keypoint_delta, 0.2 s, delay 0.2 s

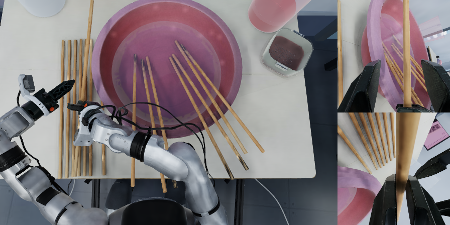R -201 668 167, -51 68 52, -81 -59 -2, 9. L -234 648 218, 61 30 73, 54 -83 -11, 46. Camera 859, 7 97 21, 100 -7 0

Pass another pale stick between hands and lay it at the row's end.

R500500500493494500507505500 L514500506504496497499503501
